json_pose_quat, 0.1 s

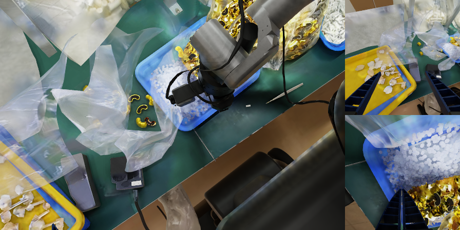R 271 -82 28, -1 0 -100, 95 -30 -1, 3. L 240 415 241, 76 -31 -57, -37 -93 2, 102. Camera 154 144 895, 16 -13 -98, -62 -79 0
{"right": {"position": [0.271, -0.082, 0.028], "rotation": [0.003, -0.807, -0.591, 0.003], "gripper": 0.003}, "left": {"position": [0.240, 0.415, 0.241], "rotation": [0.095, 0.872, -0.161, 0.453], "gripper": 0.102}}

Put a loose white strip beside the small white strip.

{"right": {"position": [0.273, -0.081, 0.043], "rotation": [0.003, -0.807, -0.591, 0.001], "gripper": 0.000}}
